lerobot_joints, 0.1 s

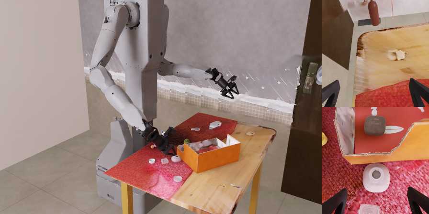R joints -8 -38 19 57 -4 6 54, 539 -394 72, 36 60 -72, 86 -51 0, 78. L joints -6 8 1 -98 1 40 -1, 596 297 228, 78 10 -61, 2 -99 -14, 89. Torso joints -112. Base. Head 0 66. Camera 1398 -1643 884, -56 75 -34, 80 60 0
{"right_j1.pos": -8.3, "right_j2.pos": -38.4, "right_j3.pos": 19.4, "right_j4.pos": 56.9, "right_j5.pos": -3.9, "right_j6.pos": 5.5, "right_j7.pos": 54.1, "right_grip.pos": 86, "left_j1.pos": -5.9, "left_j2.pos": 7.8, "left_j3.pos": 1.1, "left_j4.pos": -97.8, "left_j5.pos": 0.6, "left_j6.pos": 40.3, "left_j7.pos": -1.1, "left_grip.pos": 99, "t1.pos": -111.9, "forward.pos": 0.0, "left.pos": 0.0, "turn_left.pos": 0.0, "pan.pos": 0.0, "tilt.pos": 66.2}

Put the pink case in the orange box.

{"right_j1.pos": -9.0, "right_j2.pos": -37.8, "right_j3.pos": 19.9, "right_j4.pos": 55.1, "right_j5.pos": -3.4, "right_j6.pos": 6.4, "right_j7.pos": 53.9, "right_grip.pos": 88, "left_j1.pos": -5.9, "left_j2.pos": 7.8, "left_j3.pos": 1.1, "left_j4.pos": -97.8, "left_j5.pos": 0.6, "left_j6.pos": 40.3, "left_j7.pos": -1.1, "left_grip.pos": 99, "t1.pos": -111.9, "forward.pos": 0.0, "left.pos": 0.0, "turn_left.pos": 0.0, "pan.pos": 0.0, "tilt.pos": 66.3}
